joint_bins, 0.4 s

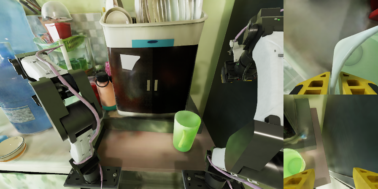R joints -21 54 85 -75 1 -15, 200 -312 351, 65 -27 -71, -19 -96 20, 47. L joints 52 67 71 -72 7 -3, 168 412 234, 33 23 -92, 78 -61 13, 9. Camera -259 1 559, 85 8 -52, 7 -100 -3

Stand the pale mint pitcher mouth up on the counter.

128 128 128 128 128 128 129 163 171 148 139 109 103 0
